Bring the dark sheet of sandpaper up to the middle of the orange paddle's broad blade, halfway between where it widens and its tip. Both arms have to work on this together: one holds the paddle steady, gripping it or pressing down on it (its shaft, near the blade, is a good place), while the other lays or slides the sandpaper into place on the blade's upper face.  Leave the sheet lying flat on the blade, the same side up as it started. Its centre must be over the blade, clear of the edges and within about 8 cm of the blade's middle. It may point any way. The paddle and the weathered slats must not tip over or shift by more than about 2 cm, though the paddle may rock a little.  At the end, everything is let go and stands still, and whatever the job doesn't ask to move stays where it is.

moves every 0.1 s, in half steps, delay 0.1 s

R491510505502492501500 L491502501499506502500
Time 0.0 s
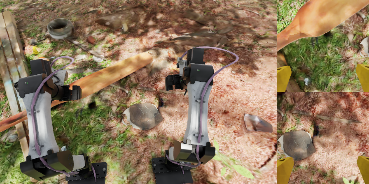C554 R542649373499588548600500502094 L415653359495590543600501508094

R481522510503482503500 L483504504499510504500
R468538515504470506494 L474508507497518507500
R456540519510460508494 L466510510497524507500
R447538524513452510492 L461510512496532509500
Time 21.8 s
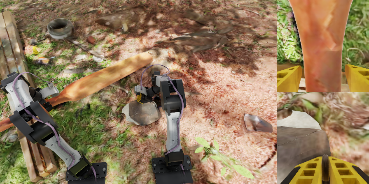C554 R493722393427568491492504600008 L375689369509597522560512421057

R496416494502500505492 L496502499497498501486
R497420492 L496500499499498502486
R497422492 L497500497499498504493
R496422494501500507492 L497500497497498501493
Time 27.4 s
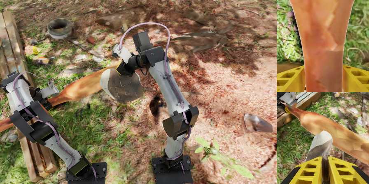C554 R466636385427560532542502591008 L375689369508597521560512421047

R441458545511548520492
R435458549513546520492
R439464544514538519492
R431476554512534518492
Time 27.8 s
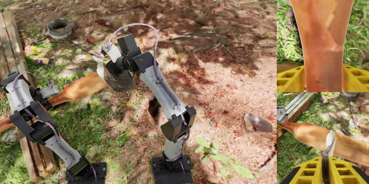C554 R455633387431556546557502582008 L375689369508597521560512421047

R429484570512532518492
R436484569513528516492
R435482571515524517492
R439474570517520517492
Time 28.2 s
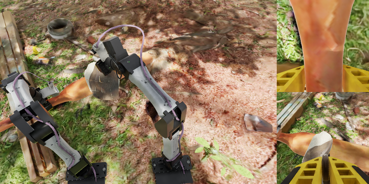C554 R446636393435555553565503576008 L375689369508597521560512421047

R447468567517516517492
R451472562515514517492
R459478553511510515492
R462478547512508513492
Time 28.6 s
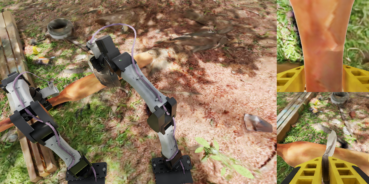C554 R439636400437551559569502572008 L375689369508597521560512421047

R467480540512506513492
R474480533511506511492
R475482529509504510492
R475478529511504511492
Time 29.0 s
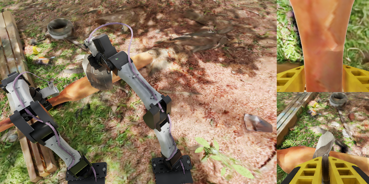C554 R436636404437549560570502571008 L375689369508597521560512421047

R476484527509504510492
R478492528507504509492
R477492530505504509492
R479490526505504509492
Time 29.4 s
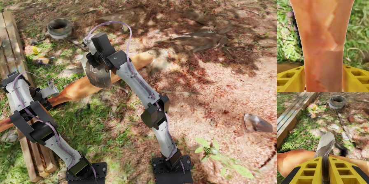C554 R434636407437547561570502571008 L375689369508597521561512421047

R483490521505504509492
R490494513504502506492
R491494511504502506492
R491494511504502506492
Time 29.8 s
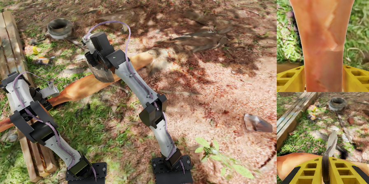C554 R433635408436546562570502571008 L375689369508597521561512421047

R491494511504502506492
R491494511504502506492
R491494511504502506492
R491494511504502506492
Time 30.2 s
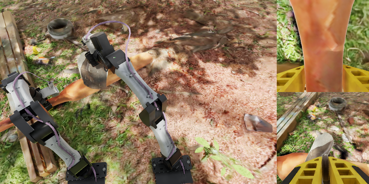C554 R433635408436546562571502571008 L375689369508597521561512421047

R491496511505502504492
R494500510
R495504507
R496506505
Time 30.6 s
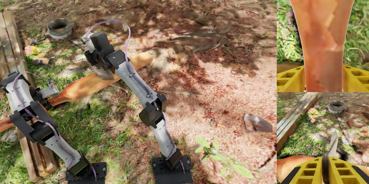C554 R432633409436543563571502571008 L375689369508597521561512421047

R497506503
R497506503
R499508504
R499508504
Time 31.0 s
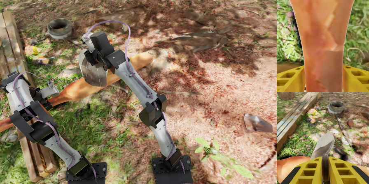C554 R432633409436543563571502571008 L375689369508597521561512421047

R499508504
R499508504
R497508503
R499508502
